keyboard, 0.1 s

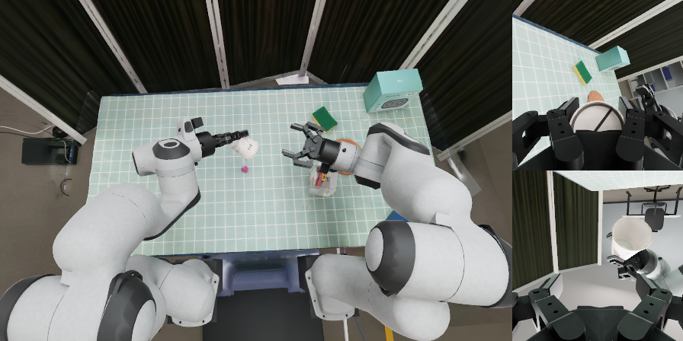R 102 844 372, -94 -1 33, -33 1 -94, 85. L -53 856 391, 81 40 43, 53 -81 -24, 48. Camera 1127, 0 95 30, 100 0 0

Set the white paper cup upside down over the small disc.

L> a2 f2 s4 i1 e2 j4
